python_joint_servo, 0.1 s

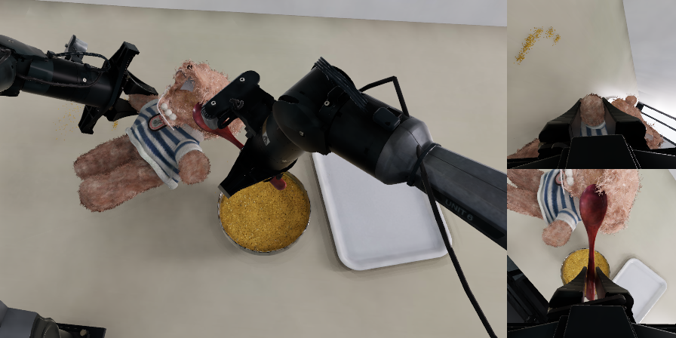R joints 50 103 -84 0 55 0, 272 33 174, 19 24 -95, 76 -64 -1, 13. L joints 12 109 -63 -57 50 11, 400 239 116, 33 -60 -73, 52 -53 67, 30. Camera 1 13 706, 44 4 -90, 10 -100 0
right.servo_j([0.871, 1.806, -1.460, 0.001, 0.957, 0.005])
right.gripper.move(0.013)
left.servo_j([0.212, 1.895, -1.103, -1.000, 0.873, 0.197])
left.gripper.move(0.030)

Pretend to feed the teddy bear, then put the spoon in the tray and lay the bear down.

right.servo_j([0.860, 1.666, -1.304, -0.005, 0.900, 0.038])
right.gripper.move(0.000)
left.servo_j([0.239, 1.877, -1.063, -0.951, 0.831, 0.153])
left.gripper.move(0.000)
